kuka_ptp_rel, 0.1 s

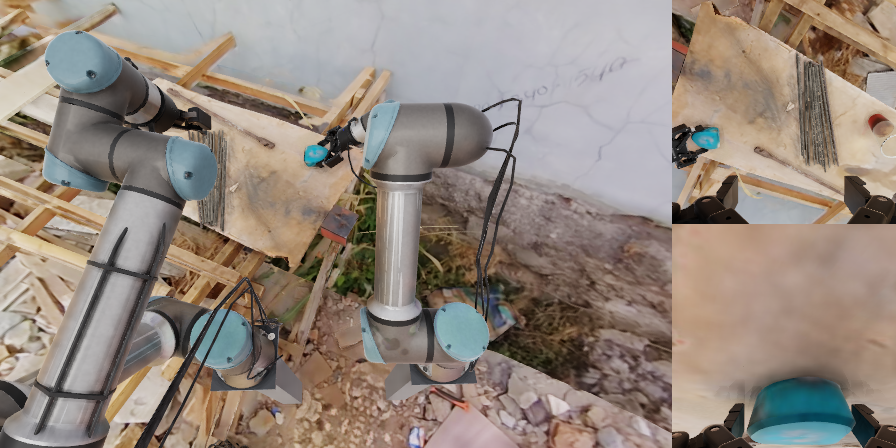R joints 88 -49 97 -139 -40 -89, 657 61 19, 3 77 -64, -100 5 0, 87. L joints 73 -126 111 -103 -81 -15, 379 319 425, 49 2 -87, -1 100 2, 88. Camera -178 -2 965, 51 1 -86, -2 -100 -2

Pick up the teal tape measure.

R: PTP_REL {A1 0.00, A2 0.00, A3 -0.08, A4 0.26, A5 0.03, A6 -0.22}
R: GRIP(46.9)
